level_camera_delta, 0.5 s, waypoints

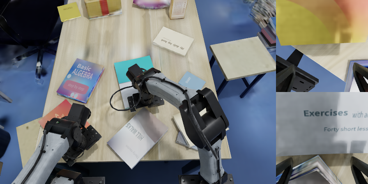R 25 813 360, -2 100 3, 97 2 25, 98. L -212 777 168, 1 100 1, 70 -1 72, 98. Camera 842, -1 88 47, 100 1 0

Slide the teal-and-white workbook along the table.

R501519514497498497500 L500500500
